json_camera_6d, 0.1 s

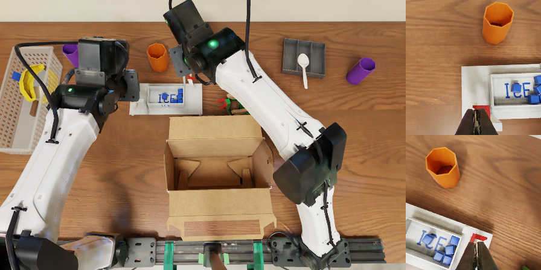R -36 -201 687, -21 -26 94, 93 -35 11, 3. L -193 -135 663, -2 -35 94, 100 3 3, 4. Camera 788, 1 -33 -94
{"right": {"position": [-0.036, -0.201, 0.687], "rotation": [-0.301, -0.900, -0.315, 0.931, -0.349, 0.108], "gripper": 0.003}, "left": {"position": [-0.193, -0.135, 0.663], "rotation": [0.035, -0.935, -0.352, 0.999, 0.026, 0.030], "gripper": 0.004}}

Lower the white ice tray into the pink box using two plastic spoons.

{"right": {"position": [-0.041, -0.203, 0.681], "rotation": [-0.300, -0.899, -0.320, 0.924, -0.357, 0.137], "gripper": 0.000}, "left": {"position": [-0.191, -0.142, 0.657], "rotation": [0.030, -0.929, -0.370, 1.000, 0.028, 0.012], "gripper": 0.000}}
